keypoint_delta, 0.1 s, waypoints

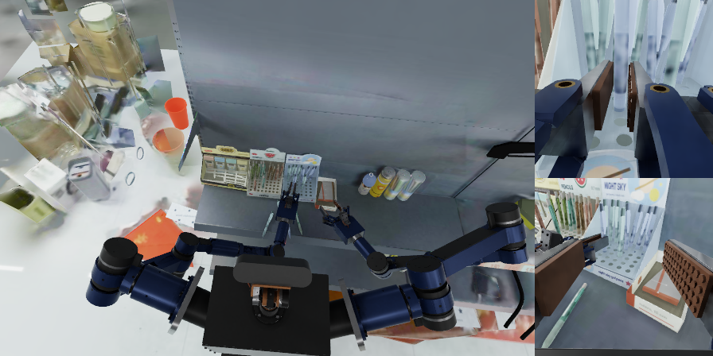R 271 1124 584, -42 26 87, 90 1 43, 59. L 141 1210 726, 24 6 97, 97 0 -24, 11. Camera 1272, 2 84 54, 100 -2 0

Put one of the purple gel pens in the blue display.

R501500501495501496503500501 L498498494506502498493502501
